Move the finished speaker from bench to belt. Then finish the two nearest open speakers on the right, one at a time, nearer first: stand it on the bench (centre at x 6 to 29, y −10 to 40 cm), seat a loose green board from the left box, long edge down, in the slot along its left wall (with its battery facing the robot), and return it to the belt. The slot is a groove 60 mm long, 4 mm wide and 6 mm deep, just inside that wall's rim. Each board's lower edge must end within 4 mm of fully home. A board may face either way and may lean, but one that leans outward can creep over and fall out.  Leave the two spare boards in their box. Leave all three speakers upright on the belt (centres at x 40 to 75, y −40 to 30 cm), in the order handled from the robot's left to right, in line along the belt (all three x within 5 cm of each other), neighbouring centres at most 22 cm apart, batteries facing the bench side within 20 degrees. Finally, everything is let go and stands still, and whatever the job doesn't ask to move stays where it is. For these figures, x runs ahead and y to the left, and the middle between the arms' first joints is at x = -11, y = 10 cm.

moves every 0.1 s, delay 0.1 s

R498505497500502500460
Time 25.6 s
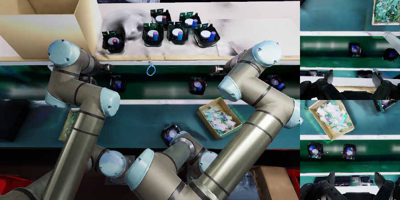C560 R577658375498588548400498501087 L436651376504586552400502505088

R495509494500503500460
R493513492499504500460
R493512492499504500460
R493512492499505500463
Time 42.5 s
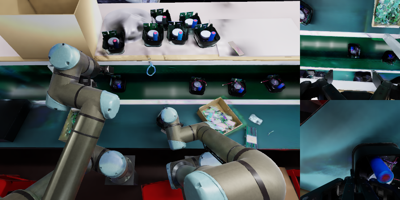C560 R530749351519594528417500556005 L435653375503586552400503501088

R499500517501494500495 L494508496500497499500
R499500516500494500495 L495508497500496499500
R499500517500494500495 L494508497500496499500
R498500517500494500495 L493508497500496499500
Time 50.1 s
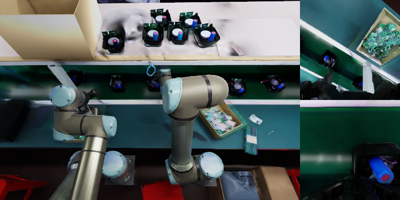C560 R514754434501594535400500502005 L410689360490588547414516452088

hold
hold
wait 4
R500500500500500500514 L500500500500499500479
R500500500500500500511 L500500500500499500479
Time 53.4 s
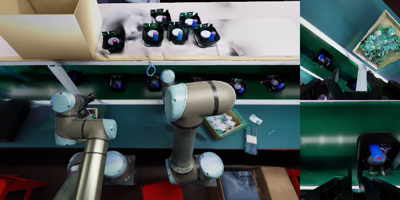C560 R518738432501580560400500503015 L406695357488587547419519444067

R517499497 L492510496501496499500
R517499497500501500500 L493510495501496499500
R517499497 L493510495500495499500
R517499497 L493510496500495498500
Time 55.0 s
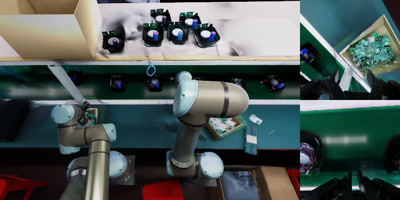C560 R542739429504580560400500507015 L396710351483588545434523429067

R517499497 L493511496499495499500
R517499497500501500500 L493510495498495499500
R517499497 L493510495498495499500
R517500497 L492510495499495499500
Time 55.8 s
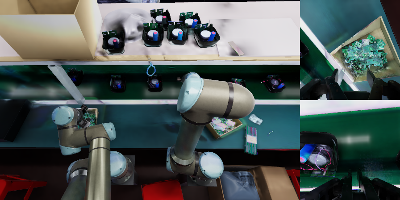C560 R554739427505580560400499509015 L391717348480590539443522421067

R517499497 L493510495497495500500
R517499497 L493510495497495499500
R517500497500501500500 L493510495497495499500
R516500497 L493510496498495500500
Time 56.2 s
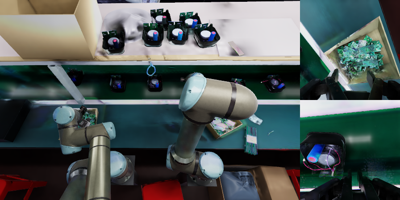C560 R560739427506580560401499510015 L389721346478591535448519417067

R517500497 L493510496498495500500
R517499497 L493510495498495500500
R517499497500501499500 L493509496498496499500
R516500497 L494508496498496500500
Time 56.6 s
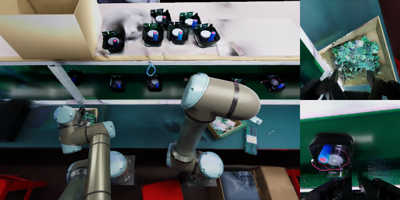C560 R566739426506580560401499511015 L386724345476592531454517413067

R516500497 L495507497498497500500
R517500497500501500500 L495506497498497500500
R517499497 L495507497498497500500
R517500496 L495507497498496500500
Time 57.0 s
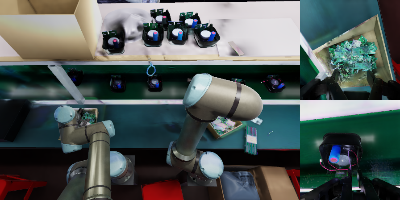C560 R572739425508580559401500513015 L384727343476593527457515411067

R517500496500501500500 L495506498498496500500
R516500496 L496507497498497500500
R516499497 L495506497498497500500
R515499497500501500500 L495506497498496500500
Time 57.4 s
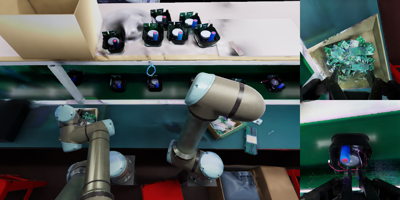C560 R578739424508580559401500514015 L383730342474594524461512409067

R514500498 L495506497498496500500
R512500498 L495505498498497501500
R511500498 L495504498498497501500
R510500498 L496504498498497500500
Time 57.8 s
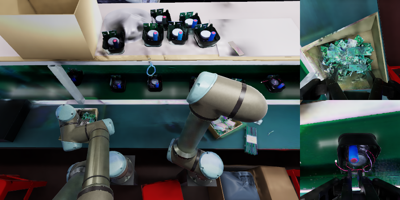C560 R583739424509580559401500515015 L381732341473594520465510407067

R510500498500501500500 L497504498
R509500498 L497503499499498500500
R508500498 L497503499
R507500498 L498503499
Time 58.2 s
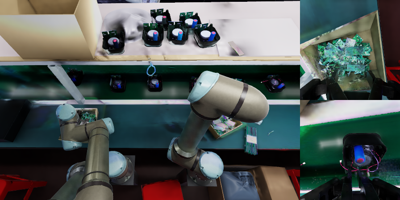C560 R586739423509580559401500515015 L380733341473595517467508406067

R506500499 L498502499499499500500
R505500499 L498502499
R505500499 L498502499499498500500
R505499499 L498501499
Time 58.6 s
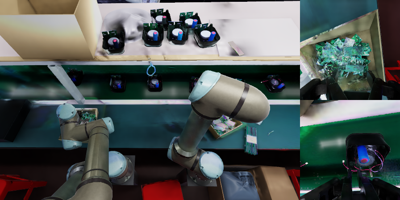C560 R588739423509580559401500516015 L379735340473595516469507405067

R505499499 L498501499
R504499499 L498501499500499500500
R504499500 L499502499
R503499500501501500500 L499502500499499500500
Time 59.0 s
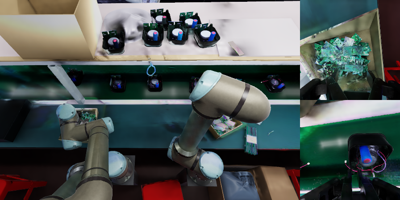C560 R589739423509580559401500516015 L379735340472595515470506405067

R503499500
R503500499 L499501500
R503501499 L499500500500499500500
R503501499 L499500500
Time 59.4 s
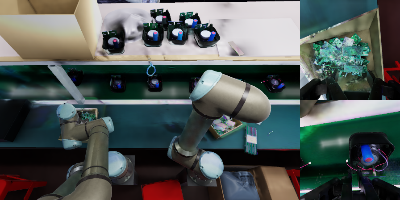C560 R590739423510580560401500516015 L379736340472595514471505405067

R503500499 L498501499
R503500499 L498501499500499501500
R503500499 L498501499
R503500499 L499502499499498500500
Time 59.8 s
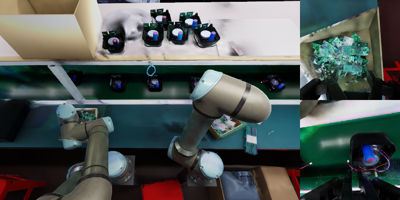C560 R591739422510580559401500516015 L378736339472595514472505404067

R503500499 L499502499
R502500499
hold
hold
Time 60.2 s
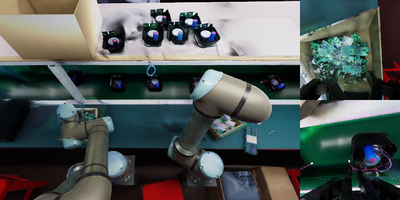C560 R592739422510580560401500516015 L378737339472595512473504404067

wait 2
R501504501495500501500 L500503500
R501508502491500502500 L500506500
R502511504486500502500 L500509500
R501512504485499502500 L500509500
R501513504485499502500 L500509500
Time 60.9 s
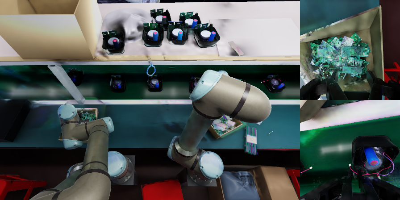C560 R593742423508587549401500517015 L378739339472595513473505404067

R500508503491499502500 L500506499
R500508502496500501500 L500507499499500501500
R500508501498500500500 L499508500
R501510502497500500500 L499509500
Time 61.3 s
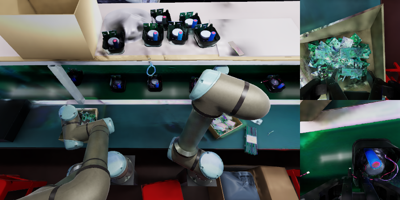C560 R593746423506592539401500516015 L378741339471595512473504404067

R500509502 L499508500
R500508501498500501500 L500507499
R499508501 L499507500
R500507501498500500500 L499506500
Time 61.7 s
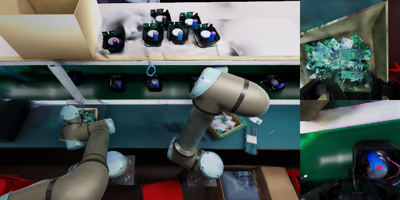C560 R593749424505593537401500516015 L377744339471595512473504404067

R500506502 L499506500
R500505501498500500500 L500505499
R500505501 L500505499
R500505501 L500504500
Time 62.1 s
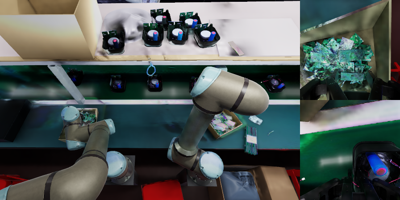C560 R593751424505594535401500516015 L377746340471595512473504404067

R500503501 L500503500
R500502501 L500503500
R500503500 L499503499
R500504500 L499503499
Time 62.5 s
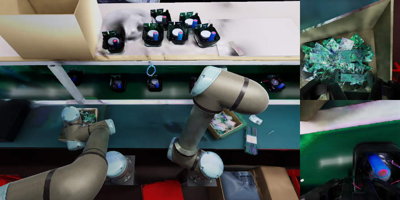C560 R593752424505594534401500516015 L377747340471595512473504404067

R499504500 L499503500
R499503500 L500503500
R499503500 L500503500
R500504500 L500503499
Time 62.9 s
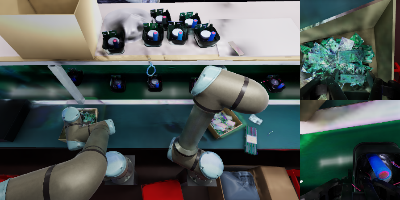C560 R593753424505594534401500516015 L377748340471595512473504404067

R500504500 L499503500
R500504500 L499503500
R499503500 L499502500
R499504500 L500502500
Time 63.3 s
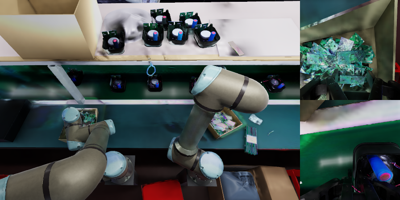C560 R593754424505594534401500516015 L376749340471595512473503404067

R499504500 L499503500
R500503500 L500503500
hold
hold
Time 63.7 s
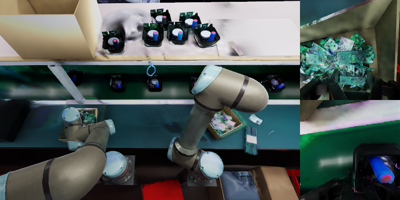C560 R593755424505594534401500516015 L376749340471595512473504404067

hold
hold
R499501500499500500484 L500500500500500500487
R500501500499500500484 L500500500500500500487
R500500500499500500486 L500499500500500500488
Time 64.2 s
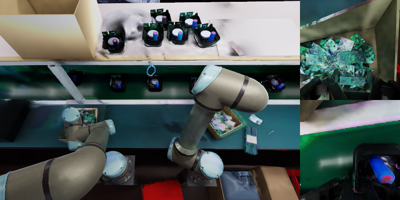C560 R593755424505594534401500516009 L376750340471595512473504404061

R500499501500500500495
R500499501500500500495
R500499501500500500495
hold
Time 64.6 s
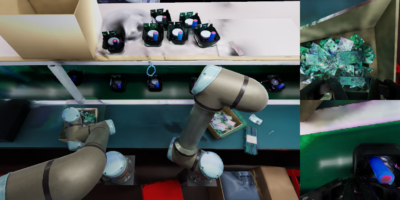C560 R593755424505594533401500516005 L376749340471595512473503404056

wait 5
L500494500
L500489500
L500487500
R500498500 L500488500
R500496500 L500487500
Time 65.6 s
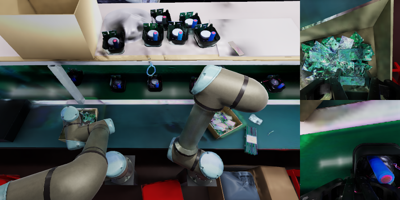C560 R593755424505594533401500516005 L376746340471595512473503404056

R500495500 L500486500
R500495500 L500488500
R500496500 L500489500
R500496500 L500490500
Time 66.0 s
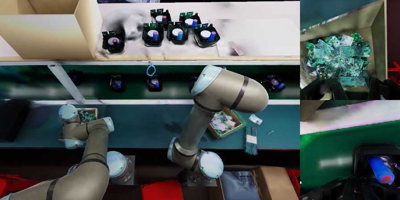C560 R593754424505594533401500516005 L376741340471595512473503404056

R500497500 L500492500
R500491500 L500483500
R500485500 L500472500
R500487500 L500476500
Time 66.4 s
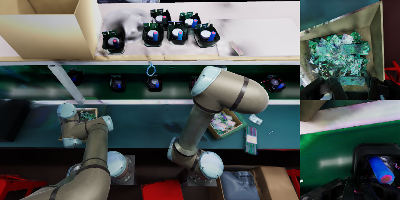C560 R593752424505594533401500516005 L376737340471595511473503404056

R500495500 L500490500
hold
hold
R498500498 L506500501500500498500
R496500496 L512500502501500496500
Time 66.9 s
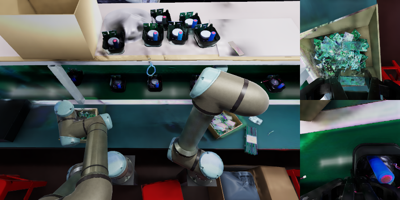C560 R593749424505594533401500516005 L376732340471595512473504404056

R494501494 L517500504501500495500
R494500494 L516499505501500495500
R493500494 L516499504501499495500
R493500493500499500495 L516498504501499494500
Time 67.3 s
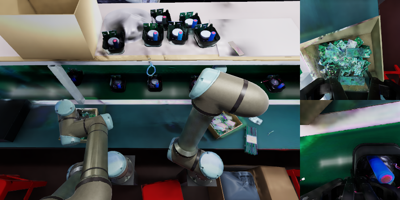C560 R591749422505594533401500516005 L382733341477596513473506404056

R492501493 L517499504501499495500
R492500492 L517499504501500495500
R491500493 L516499504502500495500
R492500492 L516499503501500494500
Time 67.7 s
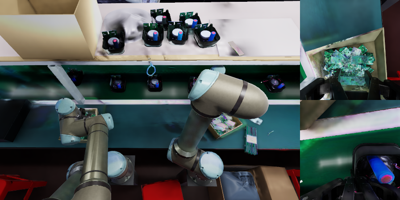C560 R588749420505594533401500515005 L388732343483598514475509404056

R492500493500499500495 L516500504501499494500
R493500493 L516499504501499495500
R492500493 L516499504501499495500
R492500493 L517499503501500495500
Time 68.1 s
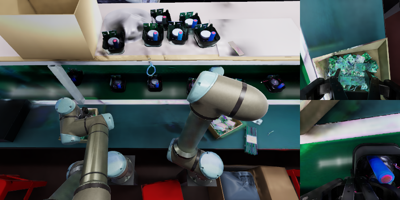C560 R585749417505594533401500514005 L394732344490598516476513404056

R492500492 L517500503500500495500
R492500492500499500495 L517499504501500495500
R492500492 L516500504500499495500
R492500493 L516499505501499494500
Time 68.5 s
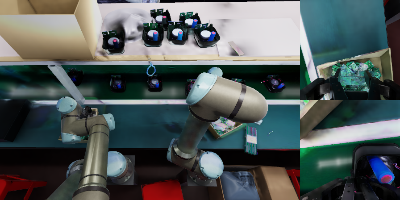C560 R583749415504594533401500514005 L400732346496599516477515404056

R492500493 L516499504501499495500
R492500493 L516499504501500495500
R492500493500499500495 L516499504501500495500
R492500493 L517500503500500494500
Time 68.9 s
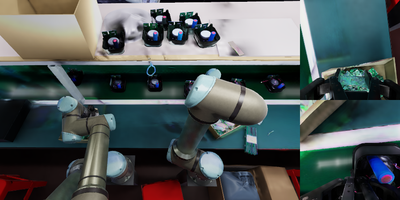C560 R580749412504594533401500513005 L405732347502598518479518404056

R492500492 L517499504500499494500
R492500492 L517500504500499495500
R492500492 L516499504500499495500
R492500493 L516500504501500495500
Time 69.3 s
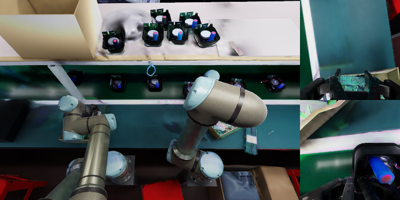C560 R578749410504594533401500512005 L411731349509598518481519404056

R492500493500499500495 L516499504501500495500
R492501493 L516500504500500495500
R492501492 L517500503500499495500
R492500492 L517500503500499494500
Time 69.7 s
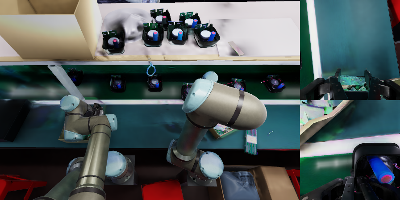C560 R575749407504594533401500512005 L417731350515597519483521404056

R492500492 L517499504500499495500
R492500493500499500495 L516500504499500495500
R492500493 L516499504500500495500
R492500493 L516499504500500494500
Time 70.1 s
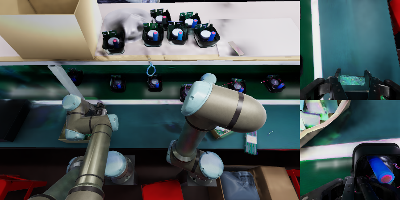C560 R572749405504594533401500511005 L423731351522596518485522404056

R492500492 L517499504500499494500
R492501492 L516500504499499495500
R493500492500499500495 L516500504500499495500
R492500493 L516500504500500495500
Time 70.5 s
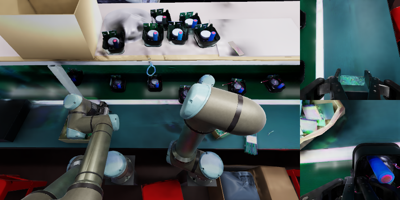C560 R569749402503594534401500511005 L429731353528594519487523403056

R492500493 L517500503500500495500
R491501493 L517500503499500495500
R492501492 L517501503499499495500
R492500492500499500495 L516501504499499494500
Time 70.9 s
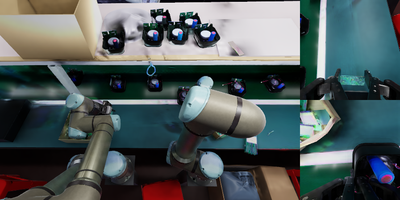C560 R567749400503594534400500510005 L435731355534592518489523403056

R492500492 L516500504499500495500
R493500493 L516500503499500495500
R492501493 L516500503499500495500
R492500493 L516500504499499494500
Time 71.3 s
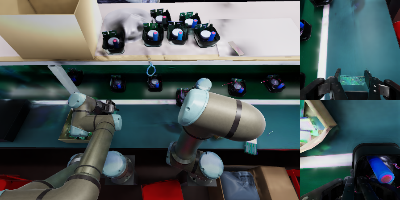C560 R564749397503594534400500509005 L441731356540590518491523403056

R492500492500499500495 L516500504498500495500
R492500492 L517500504499500495500
R492501492 L517500503499500495500
R492500493 L517500504499500494500
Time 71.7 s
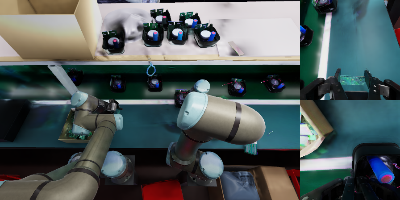C560 R561749394503594534400500508005 L447731358546587517493522403056

R493500493 L516501503498500495500
R493500493500499500495 L516500503498500495500
R492501492 L516499504499499495500
R492501492 L516500503498500495500
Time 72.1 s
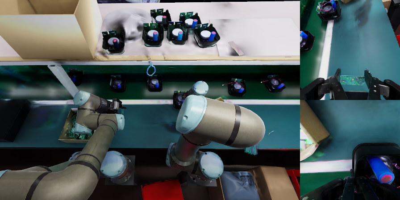C560 R559749392502594534400500508005 L453731359552584515494521402056

R491500492 L516501503498500495500
R492500492 L517501503498500495500
R492500492500499500495 L517500505499500495500
R492501492 L517500504498500495500
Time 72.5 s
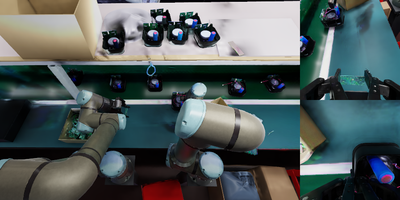C560 R556749389502594534400500507005 L459731360557581514496520402056

R492501493 L516500503498500495500
R492500493 L516499504498500494500
R493500492 L516500504499500495500
R492500492 L516501504498500495500
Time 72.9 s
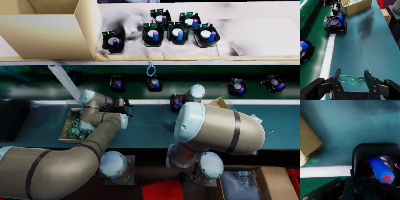C560 R553749387502594534400500506005 L465731362562577512497518402056

R492501492500499500495 L517500503498500495500
R492501492 L516501503497500495500
R493501492 L517499504498500495500
R492501492 L516500504498500495500
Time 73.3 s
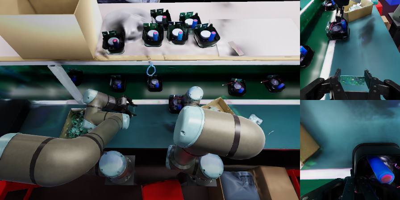C560 R550749384502594534400500505005 L471731363567573510498515401056

R492500493 L517500504498500494500
R492500493500499500495 L516500504498500495500
R493500493 L516500504498500495500
R494501493 L516500504498500495500
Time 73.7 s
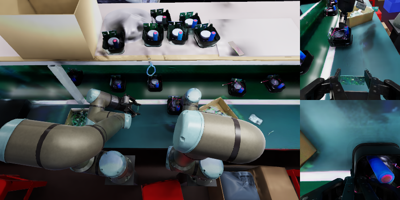C560 R548749382502594534400500505005 L476731365572569508499513401056

R494501494 L516500504497501495500
R494501494 L517500504497501495500
R494501494 L517500504498501495500
R494500494500499500495 L517500504498500495500
